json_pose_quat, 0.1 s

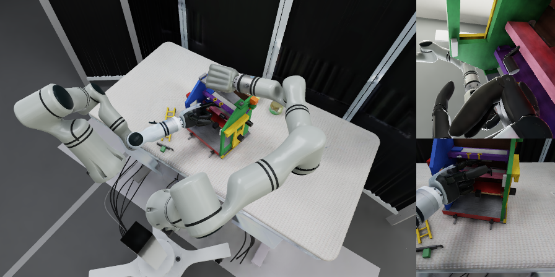R 458 10 279, 36 13 -92, -35 94 0, 20, tips -15 98 107, -32 117 133, -29 87 77, -41 86 60, -60 81 54. L 398 -1 186, 27 -78 56, 96 17 -22, 96, tips 24 71 132, 41 155 140, 36 84 80, 48 85 63, 64 81 53. Camera -136 -338 976, 46 31 -83, 57 -82 0
{"right": {"position": [0.458, 0.010, 0.279], "rotation": [0.191, -0.172, 0.966, 0.035], "gripper": 0.020, "thumb": [-0.015, 0.098, 0.107], "index": [-0.032, 0.117, 0.133], "middle": [-0.029, 0.087, 0.077], "ring": [-0.041, 0.086, 0.060], "little": [-0.060, 0.081, 0.054]}, "left": {"position": [0.398, -0.001, 0.186], "rotation": [0.642, 0.218, 0.416, -0.607], "gripper": 0.096, "thumb": [0.024, 0.071, 0.132], "index": [0.041, 0.155, 0.140], "middle": [0.036, 0.084, 0.080], "ring": [0.048, 0.085, 0.063], "little": [0.064, 0.081, 0.053]}}

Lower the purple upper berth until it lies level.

{"right": {"rotation": [0.190, -0.173, 0.966, 0.035], "gripper": 0.033, "thumb": [-0.015, 0.098, 0.108]}, "left": {"rotation": [0.641, 0.218, 0.416, -0.607], "gripper": 0.102, "thumb": [0.024, 0.072, 0.132]}}
